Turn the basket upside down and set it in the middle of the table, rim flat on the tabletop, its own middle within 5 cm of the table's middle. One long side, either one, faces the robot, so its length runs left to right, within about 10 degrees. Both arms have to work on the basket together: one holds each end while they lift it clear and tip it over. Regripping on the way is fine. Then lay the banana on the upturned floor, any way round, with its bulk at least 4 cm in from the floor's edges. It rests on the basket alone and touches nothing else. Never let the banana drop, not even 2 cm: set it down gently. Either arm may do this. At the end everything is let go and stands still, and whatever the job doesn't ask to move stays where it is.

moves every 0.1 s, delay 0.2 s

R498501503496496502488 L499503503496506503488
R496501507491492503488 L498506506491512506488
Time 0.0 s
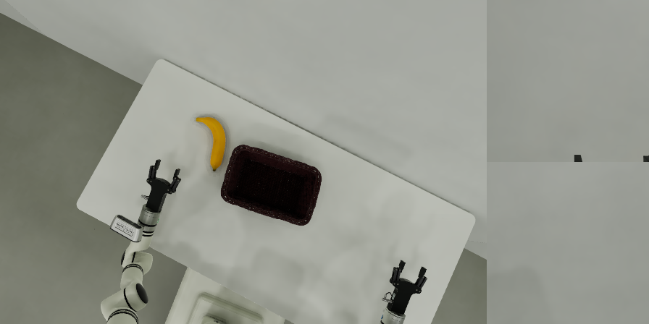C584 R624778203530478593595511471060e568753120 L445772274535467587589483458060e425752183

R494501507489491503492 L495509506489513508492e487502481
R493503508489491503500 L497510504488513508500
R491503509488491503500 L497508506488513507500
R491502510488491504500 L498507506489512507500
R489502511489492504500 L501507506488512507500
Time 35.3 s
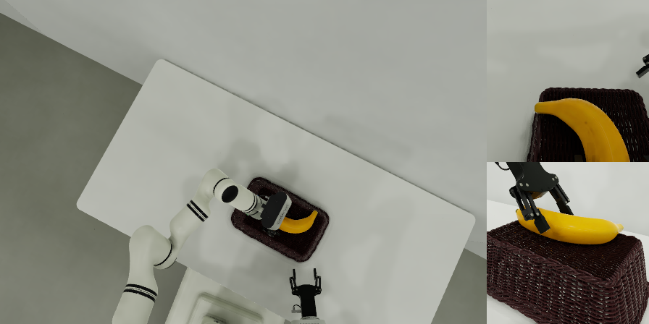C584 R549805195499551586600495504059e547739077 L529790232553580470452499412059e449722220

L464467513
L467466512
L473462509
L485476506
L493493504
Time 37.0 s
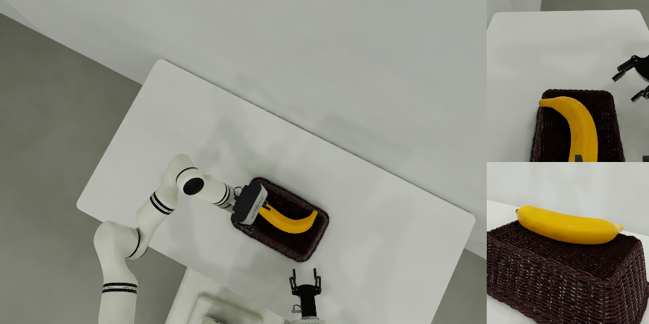C584 R549805195499551586600495504059e547739077 L513767237553580471452500412059e434715225

hold
hold
hold
hold
hold
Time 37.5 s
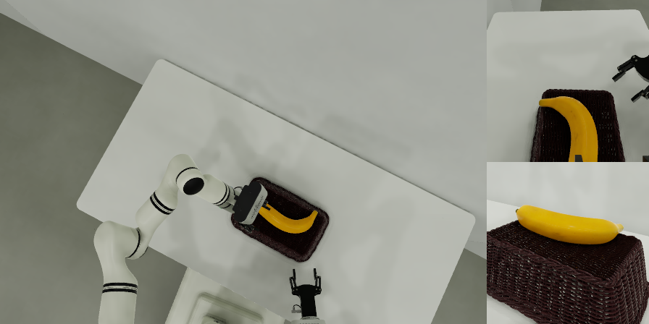C584 R549805195499551586600495504059e547739077 L513767237553580471452500412059e434715225

done
